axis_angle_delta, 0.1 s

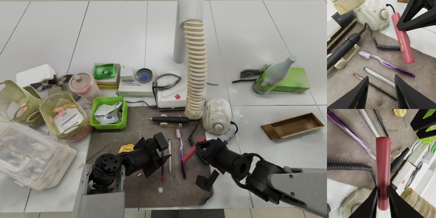R 360 32 125, 48 46 -75, 43 62 66, 18. L 348 153 117, 31 -70 -65, -88 -47 9, 42. Camera 274 157 633, 41 0 -91, -1 -100 0

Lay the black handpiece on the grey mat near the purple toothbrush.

right position: 1.3 -6.8 -0.6; rotation: -0.24 0.76 -0.60 7.6; gripper: 0.0
left position: 3.8 0.0 -1.0; rotation: 0.48 -0.69 -0.55 15.5; gripper: 4.3
